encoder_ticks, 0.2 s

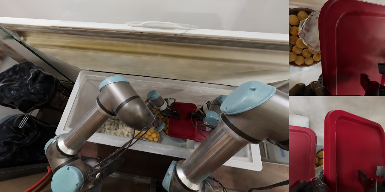R joints 62 -47 123 -145 -78 -30, 424 -306 445, -23 35 -91, 3 93 35, 69. L joints 44 -25 101 -183 -129 -224, 420 -182 423, -30 -60 -74, -2 -77 63, 75. Camera 182 -47 1456, 36 12 -92, 15 -99 -7
2755,1517,3447,403,1157,1703,69,2554,1769,3195,-32,580,-501,75

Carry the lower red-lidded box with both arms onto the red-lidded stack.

2726,1512,3439,428,1149,1673,34,2531,1773,3165,-28,585,-526,36
